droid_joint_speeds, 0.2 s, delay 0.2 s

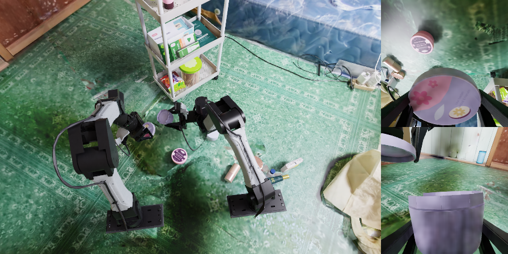R joints 19 154 77 66 -66 -16, 429 84 164, 7 99 -8, 99 -6 10, 66. L joints 4 108 70 -50 28 -115, 343 175 226, 6 -46 -89, 88 44 -17, 76. Camera -114 14 1070, 47 -3 -88, -11 -99 -2

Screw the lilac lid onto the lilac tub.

[0.08, 0.00, -0.01, 0.00, 0.00, 0.00, 0.74, -0.03, 0.05, 0.05, 0.08, -0.03, 0.01, 0.64]
